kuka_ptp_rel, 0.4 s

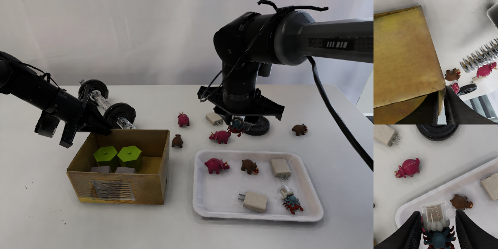R joints 30 115 -93 -16 60 64, 423 -124 141, 37 -16 -92, -45 -89 -2, 35. L joints -1 126 -93 -52 67 -55, 458 184 95, 17 -66 -73, 96 -5 27, 6. Camera -8 -16 457, 80 1 -60, 0 -100 -1

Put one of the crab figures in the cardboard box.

R: PTP_REL {A1 5.78, A2 2.42, A3 -4.00, A4 -0.98, A5 1.50, A6 2.95}
R: GRIP(31.1)
L: GRIP(1.1)
